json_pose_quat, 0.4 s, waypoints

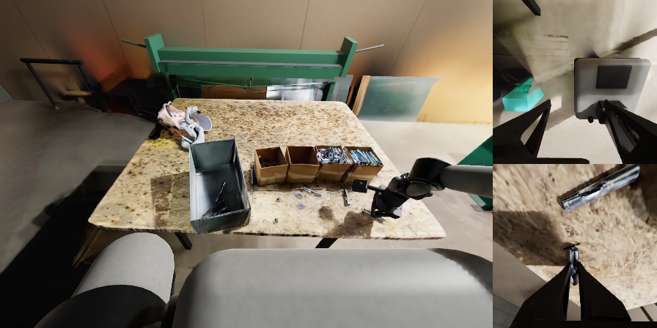R 358 -389 15, 0 0 -100, 81 -59 0, 11. L 167 234 -341, 14 0 -99, 0 -100 0, 89. Base. Camera 63 60 564, 70 -1 -71, -1 -100 0
{"right": {"position": [0.358, -0.389, 0.015], "rotation": [0.002, -0.891, -0.454, -0.001], "gripper": 0.011}, "left": {"position": [0.167, 0.234, -0.341], "rotation": [0.002, 0.997, 0.001, 0.071], "gripper": 0.089}, "base": [0.000, 0.000, 0.000]}

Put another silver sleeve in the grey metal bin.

{"right": {"position": [0.364, -0.393, 0.048], "rotation": [-0.008, -0.890, -0.457, -0.007], "gripper": 0.000}, "left": {"rotation": [0.002, 0.997, 0.000, 0.072]}}
